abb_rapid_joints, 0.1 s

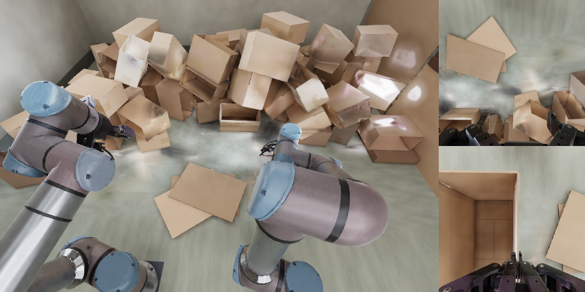R joints 73 -84 123 -128 -90 -16, 466 -278 200, 0 1 -100, 0 100 1, 3. L joints 71 -127 112 -102 -82 -16, 369 336 543, 48 -2 -88, 1 100 -2, 88. Camera -116 -35 1074, 66 3 -75, 5 -100 0
T_ROB_R: MoveAbsJ [73.5,-84.2,123.2,-128.4,-89.7,-16.0], vmax, fine, tool0;
T_ROB_R: g_MoveTo 3.4;
T_ROB_L: MoveAbsJ [71.4,-127.2,112.0,-102.0,-81.9,-16.0], vmax, fine, tool0;
T_ROB_L: g_MoveTo 87.6;

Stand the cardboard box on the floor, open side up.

T_ROB_R: MoveAbsJ [73.5,-83.7,123.7,-129.3,-89.8,-16.0], vmax, fine, tool0;
T_ROB_R: g_MoveTo 0.0;
